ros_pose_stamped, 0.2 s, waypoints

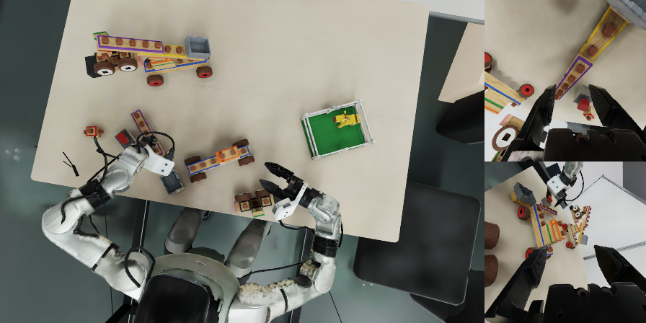R 305 -107 184, 27 94 -21, 55 2 83, 71. L 300 236 85, 30 11 -95, -92 31 -25, 51. Camera 268 -50 935, 7 1 -100, 25 -97 0
right_pose: {position: {x: 0.3045, y: -0.1071, z: 0.1844}, orientation: {x: -0.316, y: -0.711, z: -0.623, w: 0.084}}
right_gripper: {position: 0.0712}
left_pose: {position: {x: 0.3002, y: 0.2355, z: 0.0852}, orientation: {x: -0.585, y: 0.795, z: -0.044, w: 0.154}}
left_gripper: {position: 0.0511}

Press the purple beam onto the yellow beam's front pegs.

right_pose: {position: {x: 0.3046, y: -0.1071, z: 0.1844}, orientation: {x: -0.317, y: -0.711, z: -0.622, w: 0.085}}
right_gripper: {position: 0.0724}
left_pose: {position: {x: 0.3013, y: 0.2374, z: 0.0908}, orientation: {x: -0.656, y: 0.733, z: -0.082, w: 0.160}}
